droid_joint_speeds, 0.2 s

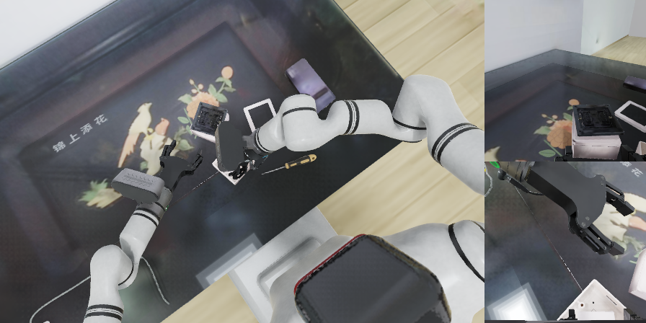R joints 46 106 -121 -88 -133 -75 178, 345 -14 70, 19 33 -93, 85 -52 -1, 65. L joints -29 -87 141 70 22 19 -76, 435 70 96, 51 -70 -50, -81 -59 0, 65. Camera 209 52 841, 15 -11 -98, -58 -81 0

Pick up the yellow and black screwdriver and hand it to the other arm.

[-0.40, -0.43, 0.10, -0.78, 0.21, -0.23, -0.07, 0.00, 0.00, 0.00, 0.00, 0.00, 0.00, 0.00, 0.00, 0.00]
